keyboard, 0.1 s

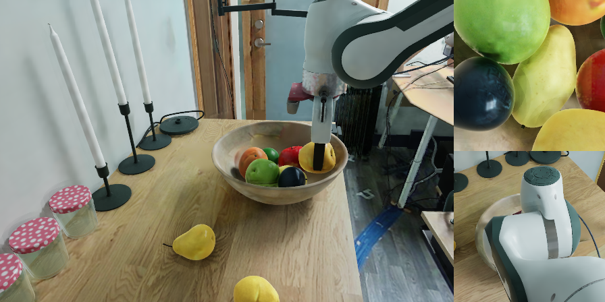R 184 400 636, 1 100 0, 26 0 97, 73. Camera 510, -4 51 86, 100 7 0

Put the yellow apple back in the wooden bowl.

> f1 z6
